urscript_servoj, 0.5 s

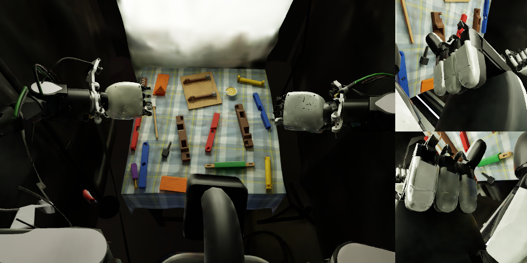R joints -10 -27 51 -109 50 -5, 372 -233 162, -9 2 -100, -25 -97 0, 37, tips 45 103 68, 46 40 74, 24 75 6, 38 73 -9, 50 73 -26. L joints 31 -30 58 86 -48 33, 419 231 147, 13 0 -99, 15 -99 2, 38, tips 38 -103 73, 39 -39 76, 23 -73 11, 38 -73 -4, 48 -73 -18. Camera -12 25 755, 50 1 -86, 3 -100 1
servoj([-0.1723, -0.4746, 0.8879, -1.8941, 0.8787, -0.0821]) # right
rq_move(158) # right
set_thumb([0.045, 0.103, 0.068]) # right
set_index([0.046, 0.040, 0.074]) # right
set_middle([0.024, 0.075, 0.006]) # right
set_ring([0.038, 0.073, -0.009]) # right
set_little([0.050, 0.073, -0.026]) # right
servoj([0.5360, -0.5307, 1.0040, 1.4964, -0.8464, 0.5726]) # left
rq_move(154) # left
set_thumb([0.038, -0.103, 0.073]) # left
set_index([0.039, -0.039, 0.076]) # left
set_middle([0.023, -0.073, 0.011]) # left
set_ring([0.038, -0.073, -0.004]) # left
set_little([0.048, -0.073, -0.018]) # left

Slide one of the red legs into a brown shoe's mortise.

rq_move(165) # right
set_thumb([0.045, 0.104, 0.068]) # right
set_index([0.046, 0.039, 0.074]) # right
servoj([0.9253, -0.6112, 1.0306, 0.9948, -0.9166, 1.1838]) # left
rq_move(162) # left
set_thumb([0.038, -0.104, 0.073]) # left
set_index([0.038, -0.039, 0.076]) # left
